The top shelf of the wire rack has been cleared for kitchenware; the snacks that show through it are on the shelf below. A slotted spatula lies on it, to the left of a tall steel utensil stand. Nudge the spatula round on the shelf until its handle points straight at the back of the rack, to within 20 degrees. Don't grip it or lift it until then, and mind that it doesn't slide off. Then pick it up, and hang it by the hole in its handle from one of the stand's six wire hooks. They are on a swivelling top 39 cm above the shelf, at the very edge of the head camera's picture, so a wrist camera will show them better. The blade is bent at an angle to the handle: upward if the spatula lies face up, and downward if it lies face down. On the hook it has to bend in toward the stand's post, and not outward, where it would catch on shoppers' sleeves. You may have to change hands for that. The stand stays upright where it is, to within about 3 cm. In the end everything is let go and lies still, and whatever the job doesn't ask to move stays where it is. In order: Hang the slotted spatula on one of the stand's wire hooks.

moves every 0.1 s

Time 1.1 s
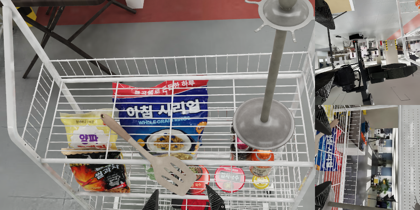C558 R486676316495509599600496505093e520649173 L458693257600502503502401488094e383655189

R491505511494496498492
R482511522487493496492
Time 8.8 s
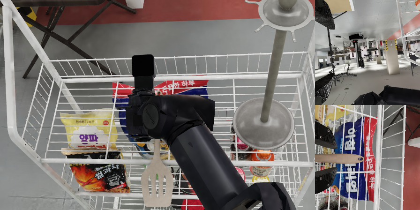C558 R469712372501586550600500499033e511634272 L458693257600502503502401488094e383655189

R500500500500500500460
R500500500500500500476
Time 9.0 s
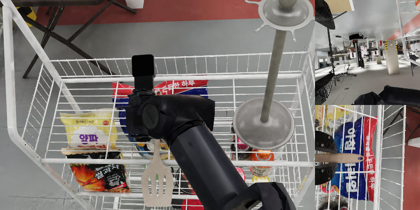C558 R469712372501586550600500499022e511634272 L458693257600502503502401488094e383655189

R500500500500500500479
R500500500500500500479
R500500500500500500479
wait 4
R502482496501500500490
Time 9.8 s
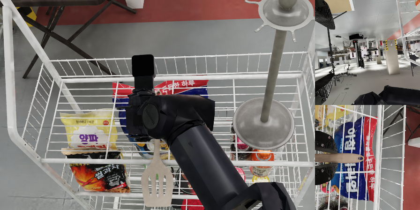C558 R469711371501587550600499499022e511634271 L458693257600502503502401488094e383655189

R504464491503500501490
R509456489507500501490
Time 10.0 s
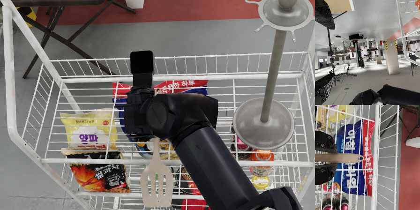C558 R470705370501586551600499499022e514635270 L458693257600502503502401488094e383655189

R513459485510500501490
R518464479514499501490e545518465
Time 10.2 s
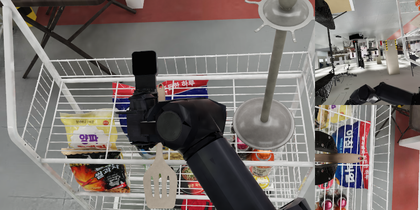C558 R474695366501580559600500499022e523640263 L458693257600502503502401488094e383655189

R523465476517499501490e550516458
R525468471517498500490
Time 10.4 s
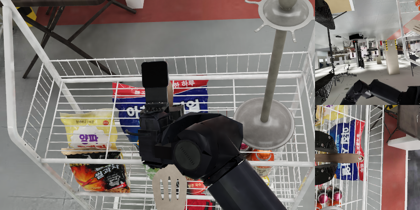C558 R480688361500573569600500499022e533643254 L458693257600502503502401488094e383655189

R524467470518498501490
R527466472519499501490
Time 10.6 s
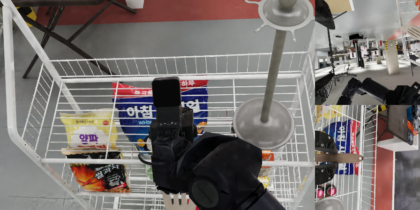C558 R484683357499565576600501500022e540644246 L458693257600502503502401488094e383655189

R526468471518499501490
R525470472518499501490
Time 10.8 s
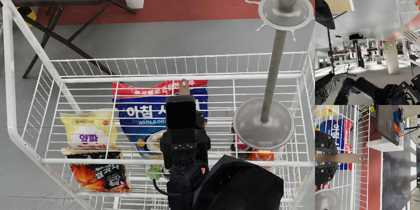C558 R489676352499554584600501501022e549644236 L458693257600502503502401488094e383655189

R527472474518499501490
R527475476517499500490
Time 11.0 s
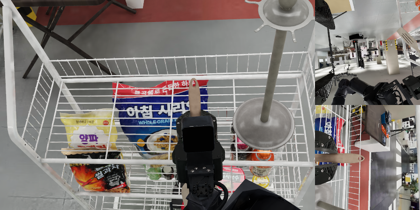C558 R496668347498539592600501502022e557640224 L458693257600502503502401488094e383655189

R528476478517499500490
R528478480517499501490
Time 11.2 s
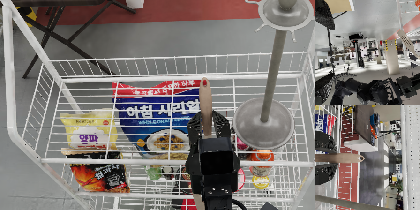C558 R502662343497526597600502503022e562636216 L458693257600502503502401488094e383655189

R529480482517499500490e513485465
R530483485517500500490e507490470
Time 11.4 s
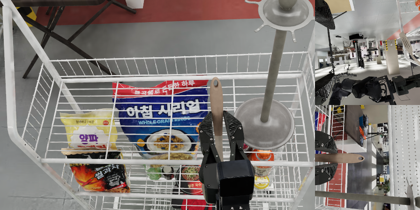C558 R507657339496512599600502504022e564633209 L458693257600502503502401488094e383655189

R533485487517500500490
R533487490517500500490
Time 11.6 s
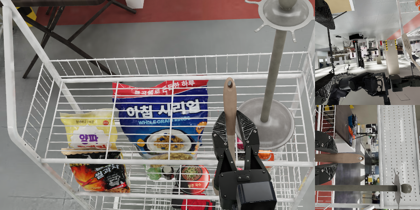C558 R513653337495499600600502505022e565632205 L458693257600502503502401488094e383655189

R534487492517501500490
R534488493517501500490
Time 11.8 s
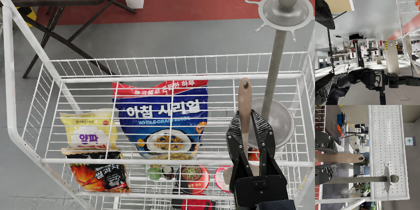C558 R519650335495486599600501506022e564633202 L458693257600502503502401488094e383655189

R533487494517500500490
R533487496517501500490
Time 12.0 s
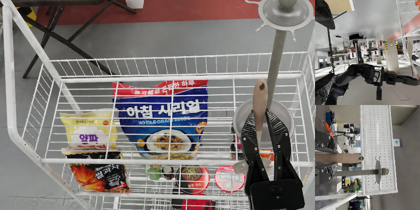C558 R525647334494473596600501506022e561636202 L458693257600502503502401488094e383655189

R531486497516501500490
R521491500509501500490
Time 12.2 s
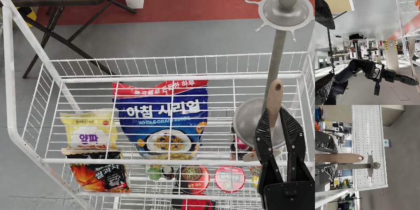C558 R530645333494464593600501506022e558639203 L458693257600502503502401488094e383655189

R518491506507501500490
R518485509509500500490
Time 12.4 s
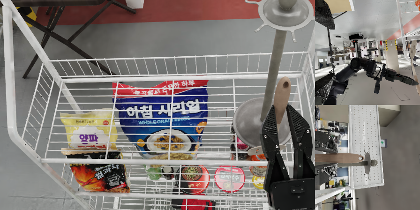C558 R532643333494461592600501507022e557640204 L458693257600502503502401488094e383655189

R516488511505501500490
R510492511
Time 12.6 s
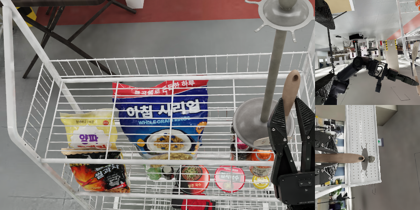C558 R536641336495457590600501506022e556642206 L458693257600502503502401488094e383655189

R504493508
R504493507
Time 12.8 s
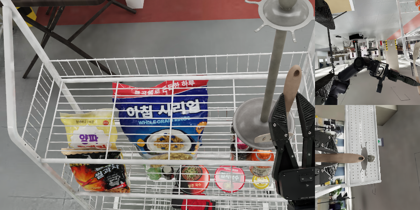C558 R536640337495457590600501506022e556642207 L458693257600502503502401488094e383655189

R504494507
R504494507501500500490e497503504
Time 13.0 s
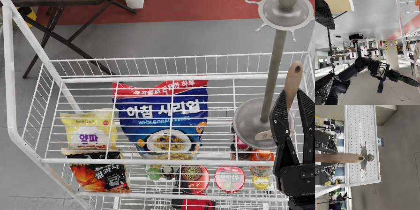C558 R536639339494457590600500506022e556642208 L458693257600502503502401488094e383655189

R504494507e497503504
R504495505
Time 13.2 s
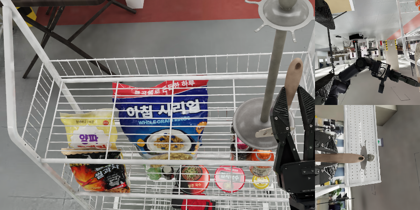C558 R537639340494457590600500506022e556642208 L458693257600502503502401488094e383655189

R503496502
R502498501
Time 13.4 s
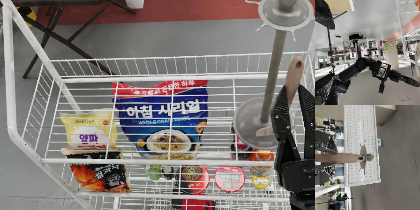C558 R537638340494457590600500506022e556642209 L458693257600502503502401488094e383655189

R502498501
R502498500
R502498500
R501498500
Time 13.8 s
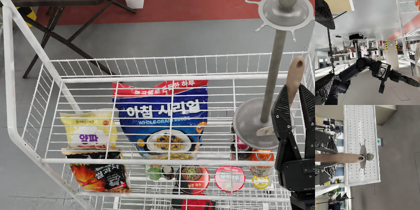C558 R537638340495456590600500506022e556642209 L458693257600502503502401488094e383655189

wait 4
R499493501
R498486502
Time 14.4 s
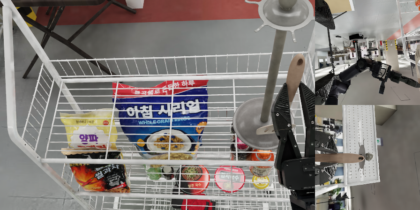C558 R537636340495456590600501506022e557641208 L458693257600502503502401488094e383655189

R497482502
R496483501
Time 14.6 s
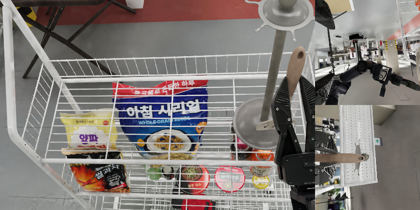C558 R537633341495456590600501506022e558640208 L458693257600502503502401488094e383655189

R497490501
R498496502
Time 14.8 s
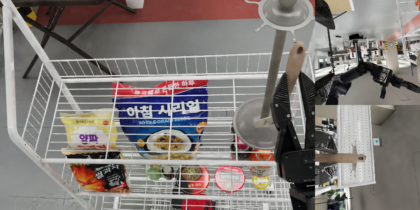C558 R536631341495456590600501506022e559639208 L458693257600502503502401488094e383655189

R499500502
R499499502
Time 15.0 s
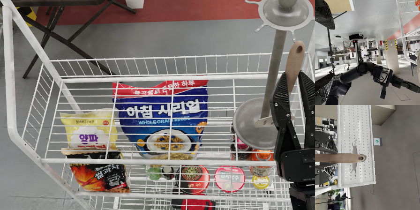C558 R536631341495456590600501506022e559639208 L458693257600502503502401488094e383655189

R499500505
R499501507
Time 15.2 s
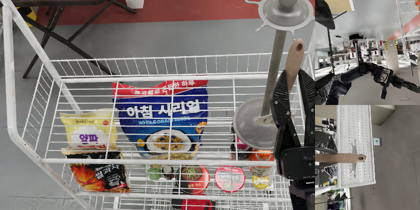C558 R536630342495456590600500506022e559639209 L458693257600502503502401488094e383655189

R499502508
R499503508
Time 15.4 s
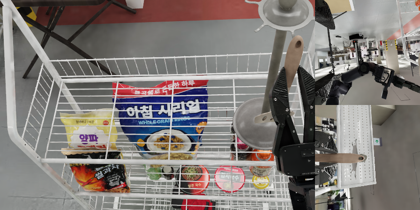C558 R536630344495456590600500506022e559640210 L458693257600502503502401488094e383655189

R499502505
R499503505
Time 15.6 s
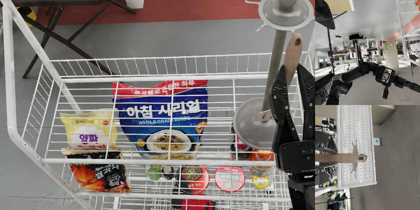C558 R536630345495456590600500506022e558640211 L458693257600502503502401488094e383655189

R499504507
R499503506
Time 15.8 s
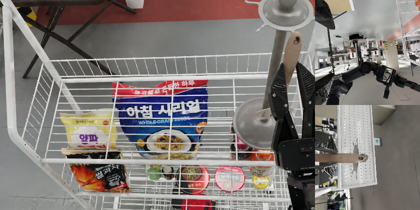C558 R536631346495456590600500506022e558641212 L458693257600502503502401488094e383655189

R499504504
R499506503
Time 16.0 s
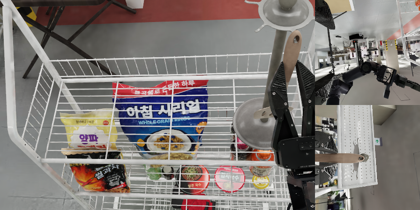C558 R536631347495456590600500506022e557641212 L458693257600502503502401488094e383655189

R499505502
R499502501
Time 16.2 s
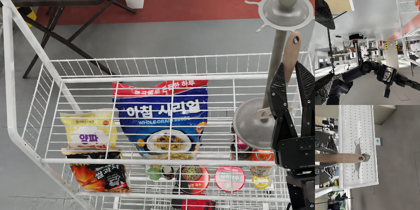C558 R536632347495456590600501506022e557642213 L458693257600502503502401488094e383655189

R498501500
R498502500
R499502500
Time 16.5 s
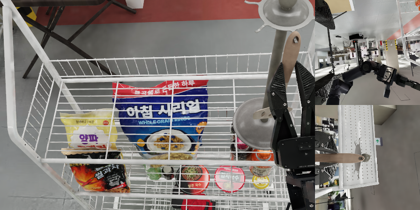C558 R536632347495456590600501506022e557642213 L458693257600502503502401488094e383655189

hold
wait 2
R499500500501500499514
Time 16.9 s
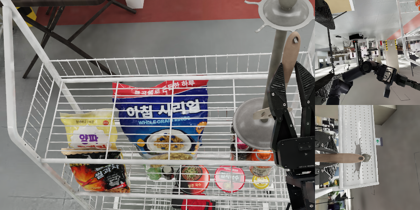C558 R536632347495456590600501506022e557642213 L458693257600502503502401488094e383655189

R499500500501500499514
R500500501500500500511
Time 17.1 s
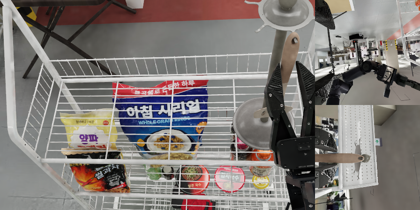C558 R536632347495456589600500506030e556642213 L458693257600502503502401488094e383655189

R500501500500500500506
hold
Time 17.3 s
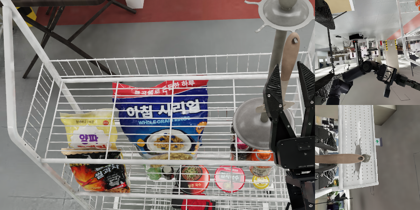C558 R536632347495456589600500506033e556642213 L458693257600502503502401488094e383655189

hold
hold
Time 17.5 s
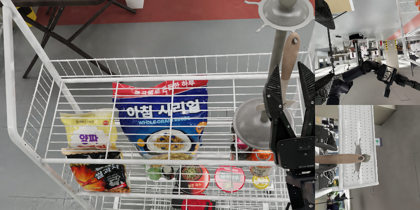C558 R536632347495456589600500506034e556642213 L458693257600502503502401488094e383655189

hold
R501501492500500500511
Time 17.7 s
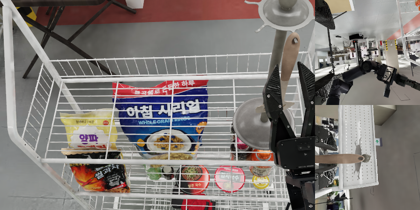C558 R536632347495456589600500506034e556642213 L458693257600502503502401488094e383655189

R501502485500500500511
R502503476499500500508
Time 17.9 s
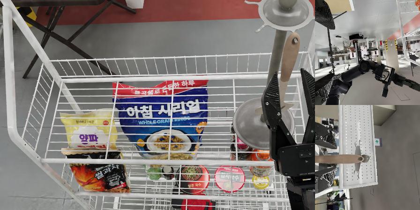C558 R536633343495456590600500506042e557641210 L458693257600502503502401488094e383655189

R503503473
R502503478
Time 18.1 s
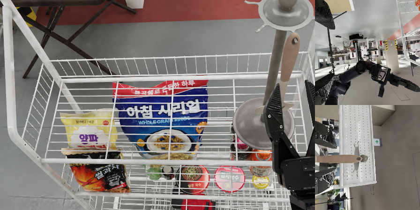C558 R536633338494456590600500506044e559639206 L458693257600502503502401488094e383655189

R502503483
R502501484
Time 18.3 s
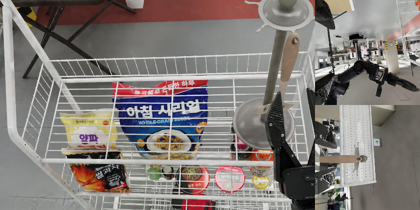C558 R536634335494456590600500506044e559638204 L458693257600502503502401488094e383655189

R502501486
R501501489
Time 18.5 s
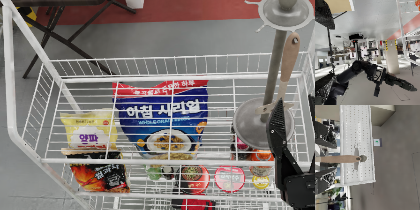C558 R536634332494456590600500506044e560637202 L458693257600502503502401488094e383655189

R502500491
R502500492
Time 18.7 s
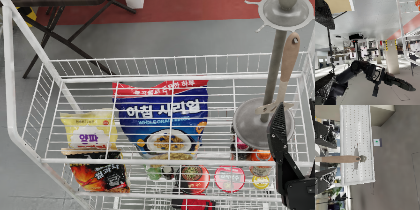C558 R537635330494456590600500506044e560637201 L458693257600502503502401488094e383655189

R502500492
R501500492
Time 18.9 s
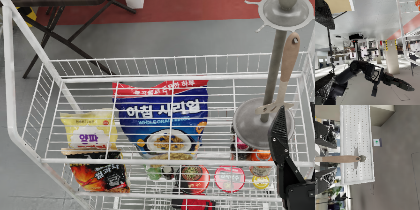C558 R537635329494456590600500506044e561636200 L458693257600502503502401488094e383655189

R501500493
R501499496
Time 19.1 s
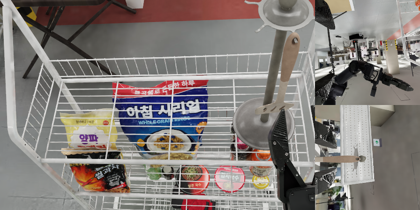C558 R537635327494456590600500506044e561636200 L458693257600502503502401488094e383655189

R501499498
R501498499
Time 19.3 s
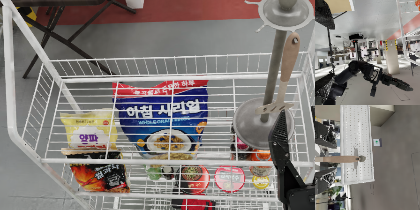C558 R537635327494456590600500506044e561636199 L458693257600502503502401488094e383655189

hold
hold
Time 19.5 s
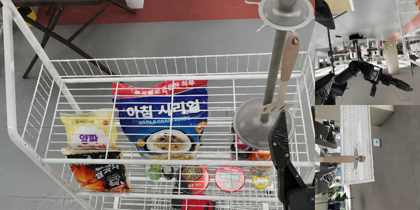C558 R537635327494456590600500506044e561635199 L458693257600502503502401488094e383655189

hold
hold
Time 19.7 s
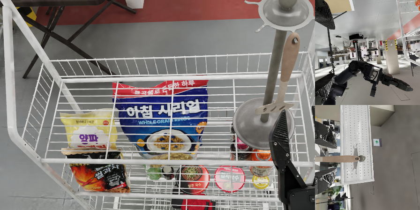C558 R537635327495456590600500506044e561635199 L458693257600502503502401488094e383655189

hold
hold
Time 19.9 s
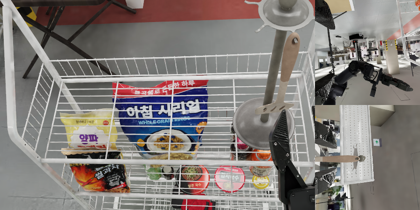C558 R537635327495456590600500506044e561635199 L458693257600502503502401488094e383655189

hold
hold
